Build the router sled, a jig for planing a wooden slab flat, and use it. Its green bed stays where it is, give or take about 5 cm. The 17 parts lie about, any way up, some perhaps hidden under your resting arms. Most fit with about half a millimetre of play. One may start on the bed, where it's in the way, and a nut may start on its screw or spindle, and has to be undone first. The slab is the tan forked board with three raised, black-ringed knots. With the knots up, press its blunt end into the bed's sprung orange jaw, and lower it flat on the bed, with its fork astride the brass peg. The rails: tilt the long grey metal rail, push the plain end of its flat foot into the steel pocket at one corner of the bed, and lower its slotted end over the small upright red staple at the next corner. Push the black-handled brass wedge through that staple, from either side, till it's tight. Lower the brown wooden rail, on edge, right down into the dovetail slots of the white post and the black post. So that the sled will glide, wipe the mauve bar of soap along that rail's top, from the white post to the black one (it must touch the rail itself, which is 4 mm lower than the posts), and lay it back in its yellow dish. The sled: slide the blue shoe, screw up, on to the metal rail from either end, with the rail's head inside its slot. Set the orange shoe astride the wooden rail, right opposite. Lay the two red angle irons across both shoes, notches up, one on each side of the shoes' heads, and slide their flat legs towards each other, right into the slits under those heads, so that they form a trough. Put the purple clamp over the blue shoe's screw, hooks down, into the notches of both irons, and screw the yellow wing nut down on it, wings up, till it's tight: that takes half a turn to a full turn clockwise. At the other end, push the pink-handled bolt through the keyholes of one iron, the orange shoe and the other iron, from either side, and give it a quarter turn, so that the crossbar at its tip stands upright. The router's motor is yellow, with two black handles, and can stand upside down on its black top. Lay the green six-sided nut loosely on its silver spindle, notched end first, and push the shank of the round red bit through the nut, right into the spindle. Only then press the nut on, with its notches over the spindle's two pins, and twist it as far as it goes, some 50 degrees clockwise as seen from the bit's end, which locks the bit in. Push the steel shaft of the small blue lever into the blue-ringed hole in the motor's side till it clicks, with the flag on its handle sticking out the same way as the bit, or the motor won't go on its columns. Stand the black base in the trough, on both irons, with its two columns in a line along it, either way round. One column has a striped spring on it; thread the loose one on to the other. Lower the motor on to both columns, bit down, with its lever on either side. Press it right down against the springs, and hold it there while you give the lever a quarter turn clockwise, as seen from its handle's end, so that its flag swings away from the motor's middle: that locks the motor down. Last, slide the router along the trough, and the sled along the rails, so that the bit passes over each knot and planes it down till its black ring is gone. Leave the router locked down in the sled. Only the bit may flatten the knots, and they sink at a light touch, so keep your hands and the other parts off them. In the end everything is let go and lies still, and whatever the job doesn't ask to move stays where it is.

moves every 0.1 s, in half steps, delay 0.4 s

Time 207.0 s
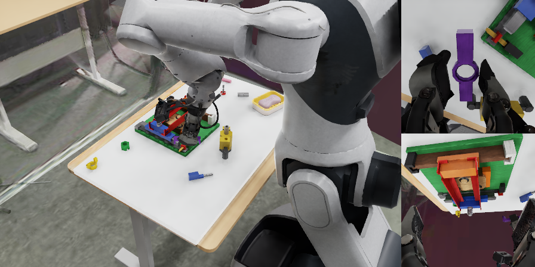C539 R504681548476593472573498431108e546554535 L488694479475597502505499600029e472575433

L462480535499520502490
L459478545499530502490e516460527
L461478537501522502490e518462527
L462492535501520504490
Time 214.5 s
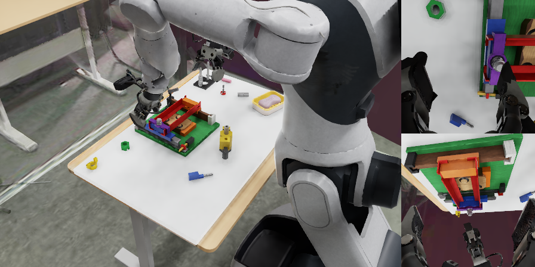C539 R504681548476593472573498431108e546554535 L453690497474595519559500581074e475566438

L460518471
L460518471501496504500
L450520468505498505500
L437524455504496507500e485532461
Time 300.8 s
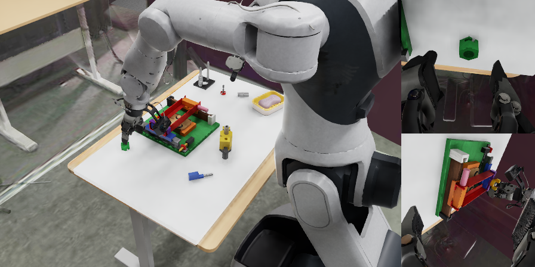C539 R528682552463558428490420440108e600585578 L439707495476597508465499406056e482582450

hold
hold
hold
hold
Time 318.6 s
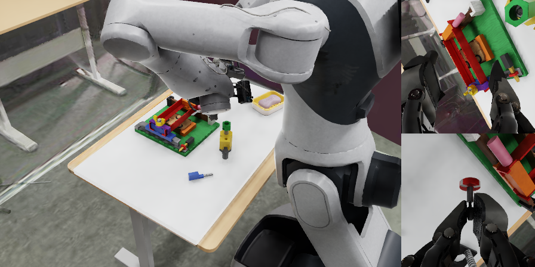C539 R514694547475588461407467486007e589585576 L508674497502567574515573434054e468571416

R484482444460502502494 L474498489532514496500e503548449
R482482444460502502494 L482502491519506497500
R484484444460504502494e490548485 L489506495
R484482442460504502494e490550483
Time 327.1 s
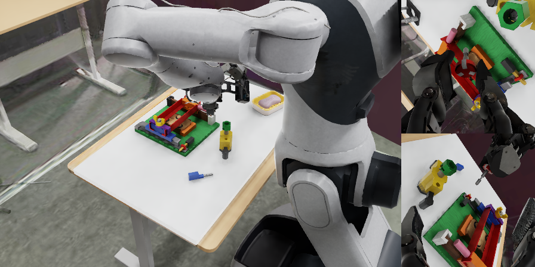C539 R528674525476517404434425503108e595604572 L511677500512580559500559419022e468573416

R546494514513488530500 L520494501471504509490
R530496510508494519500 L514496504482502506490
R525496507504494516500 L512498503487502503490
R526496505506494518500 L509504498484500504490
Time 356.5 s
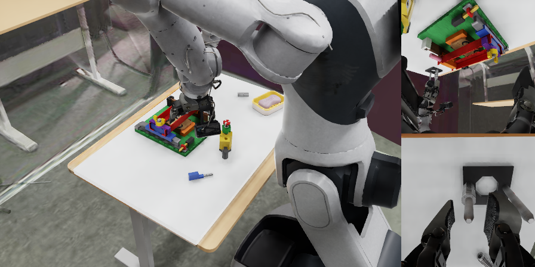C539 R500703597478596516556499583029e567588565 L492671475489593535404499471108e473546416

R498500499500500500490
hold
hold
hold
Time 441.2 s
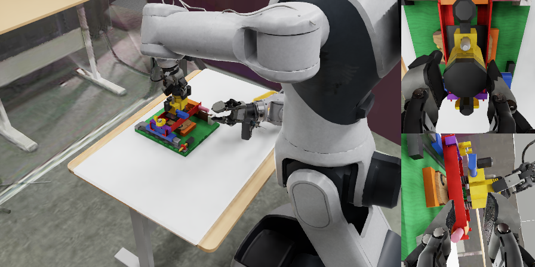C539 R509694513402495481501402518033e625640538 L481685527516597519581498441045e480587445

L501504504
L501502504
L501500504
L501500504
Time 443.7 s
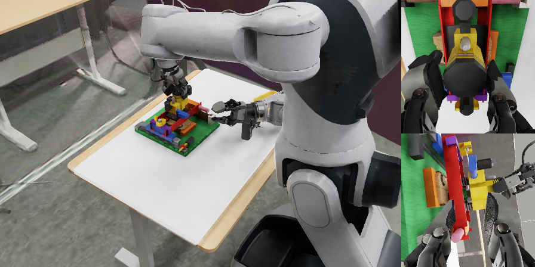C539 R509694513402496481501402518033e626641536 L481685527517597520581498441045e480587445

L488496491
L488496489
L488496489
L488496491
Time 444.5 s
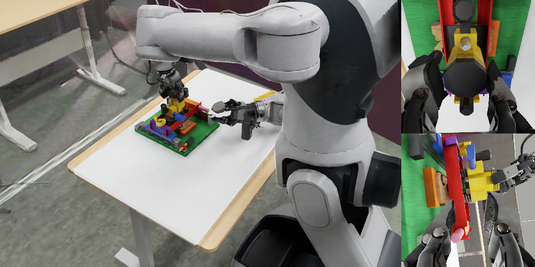C539 R509694513402496481501402518033e626641536 L478685523517597520581498442045e477586441

L490496491
L488496499
L486496505
L484496506
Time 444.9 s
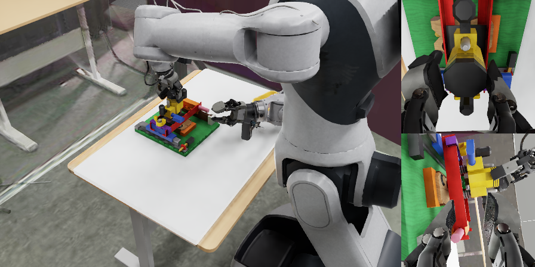C539 R509694513402496481501402518033e626641536 L477685521517597520581498442045e477586440

L486496507
L483496508
L485498509
L483498508
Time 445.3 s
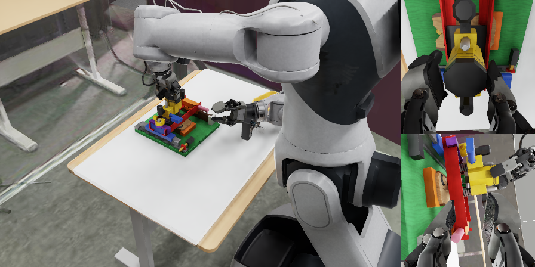C539 R509694513402496481501402518033e626641536 L475685521517597520581498441045e477586440

L483496508
L483496508
L485496509
L483496510
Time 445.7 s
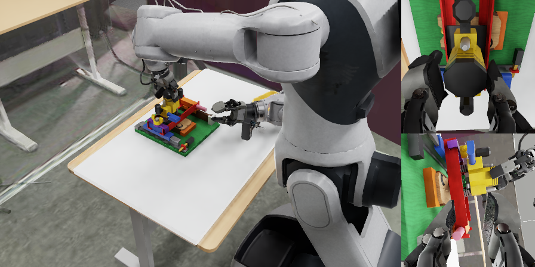C539 R509694513402496481501402518033e626641536 L473685522517597520581498441045e478586442

L483496508
L483496508
L485496509
L485496509
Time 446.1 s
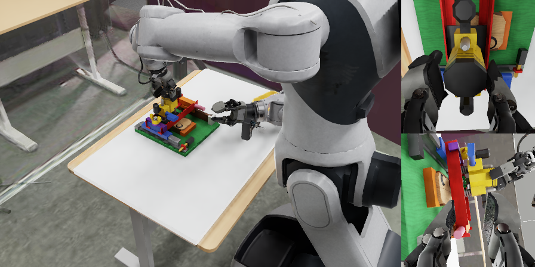C539 R509694513402496481501402518033e626641536 L472685524517597519581498441045e479587443

L488498505
L493500502
L496502501
L496504501
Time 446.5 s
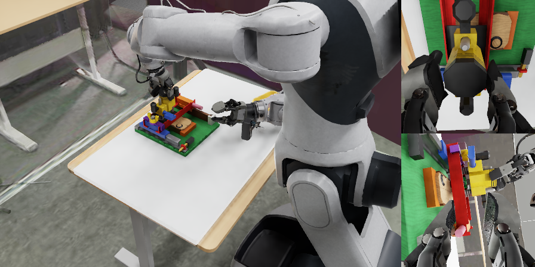C539 R509694513402496481501402518033e626641536 L469685525517597519581498441045e480588445

L496502501
hold
hold
hold
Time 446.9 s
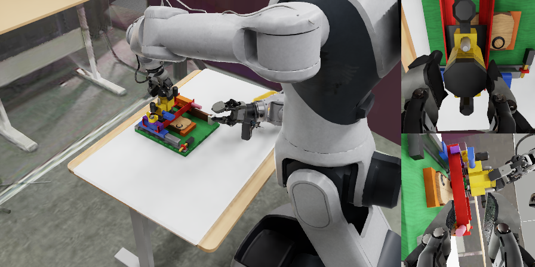C539 R509694513402496481501402518033e626641536 L469685526517597520581498441045e481589446

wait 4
L496496499
L496492499
L501492496
L506492493
L506494491
L508494492
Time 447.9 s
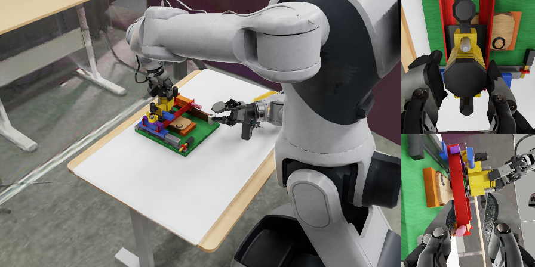C539 R509694513402496481501402518033e626641536 L469686526517597520581498441045e481589446

L508496492
L510496492
L510496492
L513494491
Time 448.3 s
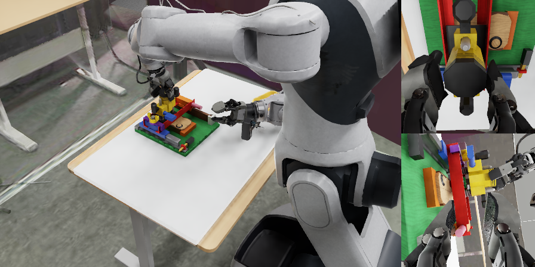C539 R509694513402496481501402518033e626641536 L470685524516597520581498442045e479588444

L511494490
L510496492
L510496492
L511496490
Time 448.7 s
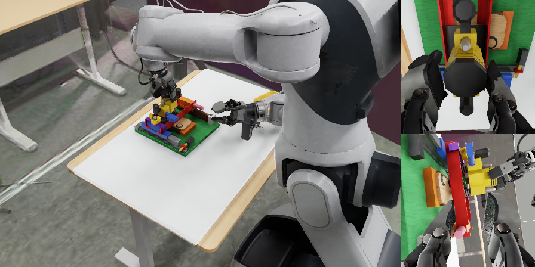C539 R509694513402496481501402518033e626641536 L472685523516597520581499442045e478587442

L511496490
L511496490
L511496490
L511496490
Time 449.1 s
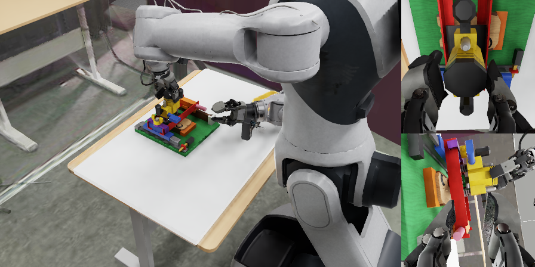C539 R509694513402496481501402518033e626641536 L474685522516597520581499442045e477586440

L511496490
L511496490
L511496490
L511498488
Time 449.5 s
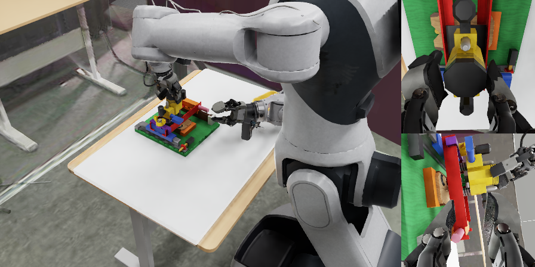C539 R509694513402496481501402518033e626641536 L476685520516597520581499442045e476585439

L511498488
L513498489
L511496490
L511496490
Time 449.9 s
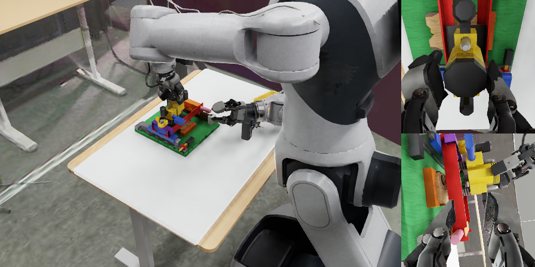C539 R509694513402496481501402518033e626641536 L478685519516597520581499442045e475585437

L506500493
L501502496
L501504498
L501504498
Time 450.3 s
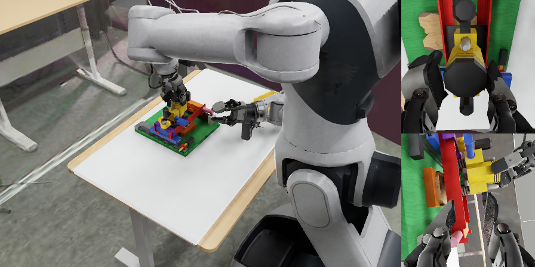C539 R509694513402496481501402518033e626641536 L481685517516597520581499442045e474584436

hold
hold
hold
hold
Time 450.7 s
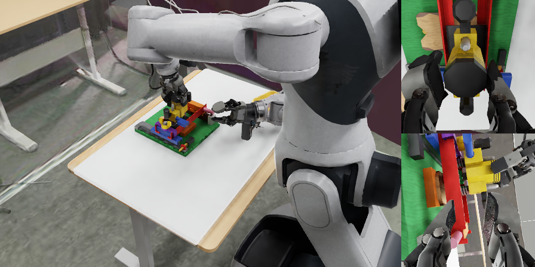C539 R509694513402496481501402518033e626641536 L481685517516597520581499442045e474584435

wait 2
L501500498499500502526
L501500498499500502526
L501500498500500500522
L496498501502500501506
L496498501
hold
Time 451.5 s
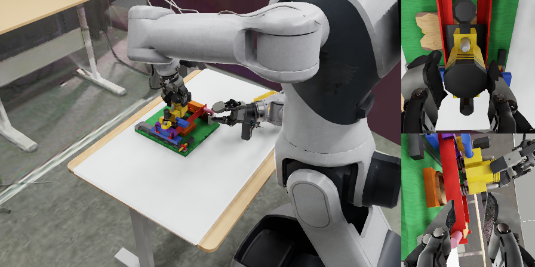C539 R509694513402496481501402518033e626641536 L482686516516597520581498441055e474584435

hold
L493474496
L492450492
L487434493500498500500
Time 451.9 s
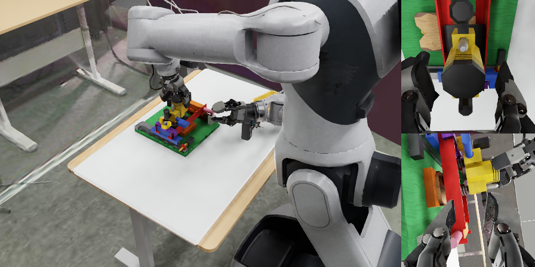C539 R509694513402496481501402518033e626641536 L482686516516597520581499441069e474584435

L489434495
L492458498
L495482503
hold
hold
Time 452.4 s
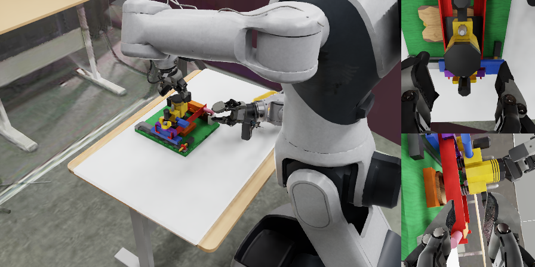C539 R509694513402496481501402518033e626641536 L480677514516597519581498442069e472580432

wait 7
R506466500499490502500 L491476520513500491500
R514434502499480504500 L481450541525500482500
R519418507501476504500 L466438549532496480500
R518418509503476505500 L469440548531496477500
R511450507503486503500 L481468526518498486500
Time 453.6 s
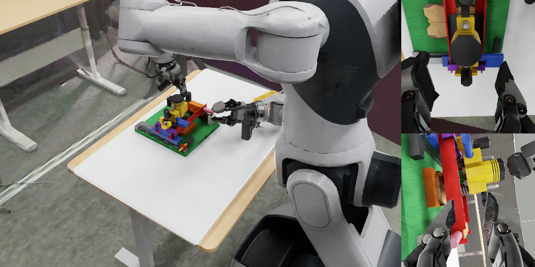C539 R509693513402495480501402518033e627640538 L480673515518596521581498441069e471577430

R504482507 L490494506505498497500
Re506502493 L502504499
Re506502493 L502504499
L502504499
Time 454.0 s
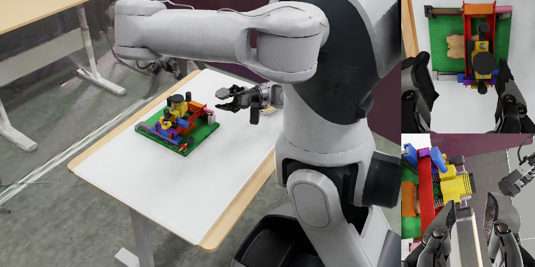C539 R512679513407493465501402518033e631633546 L475661524531587540581498441069e470577426

L502504499
L502504499
L501504498
L501504498
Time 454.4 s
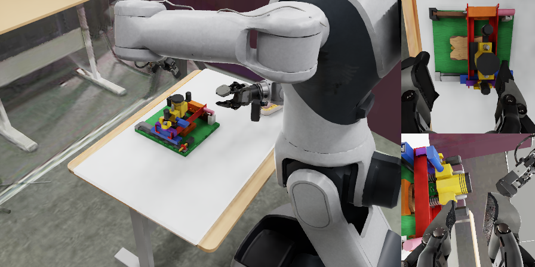C539 R512678514407493464501402517033e633632547 L474660525531586541581499442069e470578426

L502504499
L502504499
L502504499
L502504499
L502504499
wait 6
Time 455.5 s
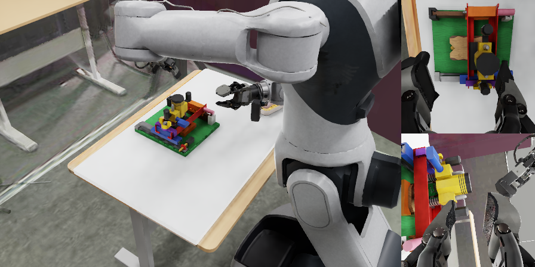C539 R512678513407493464501402518033e633632547 L475661525531586541581498442069e470578426

hold
hold
hold
hold
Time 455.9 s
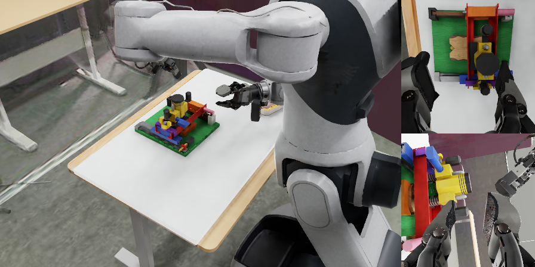C539 R512678514407493464501402518033e633632547 L475661525531586541581498442069e470578426

hold
hold
hold
hold
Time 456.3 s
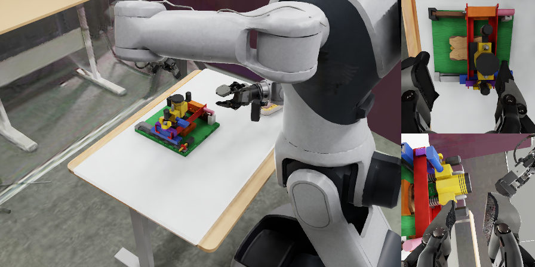C539 R512678514407493464501402518033e633632547 L475661525531586541581498442069e470578426

done
